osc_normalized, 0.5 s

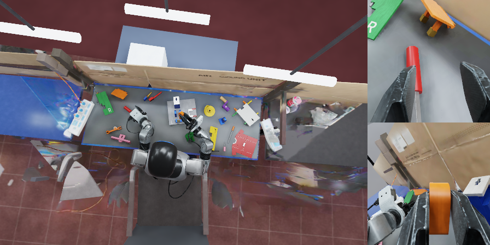R 264 -32 174, 59 80 12, 72 -46 -52, 17. L 270 270 61, 58 72 -38, 80 -60 8, 39. Camera 55 -72 1270, 15 2 -99, 15 -99 0

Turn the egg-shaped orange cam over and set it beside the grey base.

[0.000, 0.000, 0.000, 0.000, 0.000, 0.000, 1.00, -0.057, 0.094, -0.092, -0.031, 0.174, 0.154, 0.06]
